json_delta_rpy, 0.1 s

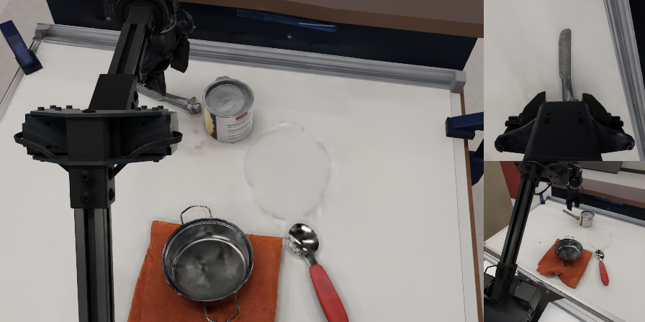R 463 67 58, 4 3 -100, 94 -34 3, 41. Camera -21 -105 596, 56 9 -83, 15 -99 0

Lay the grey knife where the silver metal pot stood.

{"arm": {"position": {"x": 0.3, "y": 0.1, "z": -2.3}, "rotation": {"roll": 0.1, "pitch": 0.0, "yaw": 0.2}, "grip": 0.76}}
